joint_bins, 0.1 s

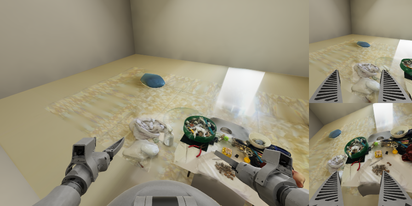R joints -99 6 31 -166 74 -64 -38, 340 -284 233, 76 -2 -65, -34 -86 -37, 119. L joints 107 0 -5 -162 -3 36 -3, 408 242 289, 93 -2 -36, -2 -100 0, 119. Base. Camera 38 26 736, 83 2 -56, 1 -100 -2

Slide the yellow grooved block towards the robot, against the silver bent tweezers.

137 116 127 136 145 131 106 253 128 128 128 128 128 128 128 253 128 128 128
